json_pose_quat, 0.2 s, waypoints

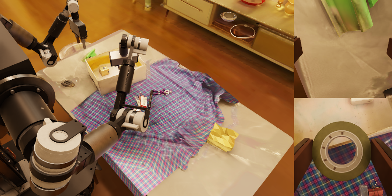R 533 54 177, 20 41 -89, 90 -44 0, 47. L 480 461 132, -4 -2 -100, 0 -100 2, 74. Camera 12 -788 1014, 42 52 -75, 77 -63 0
{"right": {"position": [0.533, 0.054, 0.177], "rotation": [0.123, -0.824, -0.517, -0.198], "gripper": 0.047}, "left": {"position": [0.480, 0.461, 0.132], "rotation": [0.008, 1.000, -0.001, -0.018], "gripper": 0.074}}

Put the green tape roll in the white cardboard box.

{"right": {"position": [0.501, 0.108, 0.169], "rotation": [0.144, -0.767, -0.595, -0.193], "gripper": 0.002}}
